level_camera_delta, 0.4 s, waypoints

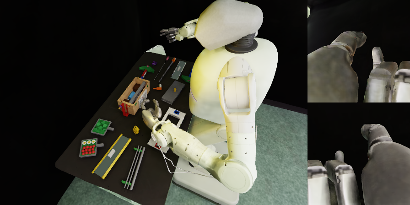R 60 593 1202, -100 5 -5, -1 -78 -62, 48, tips -36 -68 203, -33 -124 202, -15 -76 100, 4 -80 92, 22 -87 79. L -13 666 583, 17 -13 98, -91 36 20, 22, tips -32 89 193, -31 117 192, -12 79 98, 5 80 91, 24 86 80. Camera 863, 0 76 65, 100 0 0

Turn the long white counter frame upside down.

R500500500500500500499t500500500i500500500l500500500 L525544484460515535502t500501500i500499500r500500500
